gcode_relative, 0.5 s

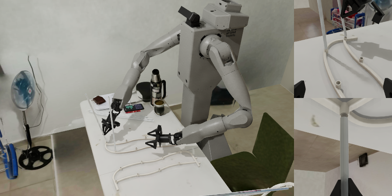R 757 60 113, 58 32 -75, -48 88 0, 8. L 490 221 115, 85 -51 -15, -51 -86 0, 89. Camera 1002 1540 1421, -29 -77 -56, -93 36 0

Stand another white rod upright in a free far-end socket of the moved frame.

T1 G91 G1 X-1.1 Y-0.1 Z-4.5 A0.0 B0.0 C0.0 S0.0
T2 G91 G1 X0.0 Y0.0 Z0.0 A0.0 B0.0 C0.0 S89.6
